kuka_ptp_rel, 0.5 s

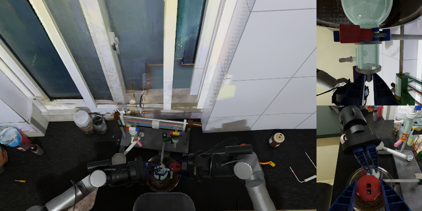R joints -12 -44 -5 -122 -98 81 -142, 302 -91 237, 10 86 -49, 99 -11 0, 38. L joints -20 55 -43 -114 118 26 -13, 321 -13 167, 24 -93 -29, 97 26 -2, 12. Camera 45 -24 1316, 45 1 -89, -1 -100 -2

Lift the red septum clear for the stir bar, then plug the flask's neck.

R: GRIP(0.0)
L: PTP_REL {A1 0.07, A2 -0.12, A3 0.03, A4 0.07, A5 0.05, A6 0.08, A7 0.08}
L: GRIP(21.4)
